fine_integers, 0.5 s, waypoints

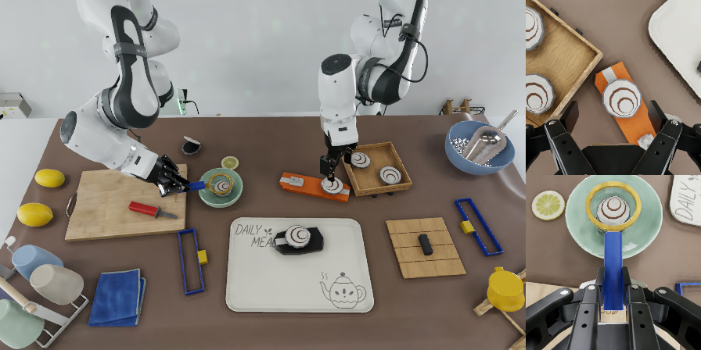R 501 -243 90, -11 56 -82, 98 20 1, 20. L 466 208 93, 18 18 -97, 72 -70 1, 85. Camera 1044 -44 891, -58 3 -81, 3 100 1
50075,-24299,9042,-16598,-20325,-5291,1982,46610,20758,9303,-27856,-11825,-3641,8518

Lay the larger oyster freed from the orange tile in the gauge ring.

50054,-24290,9070,-16597,-20333,-5301,26,47404,19419,8793,-28089,-11715,-2949,8439
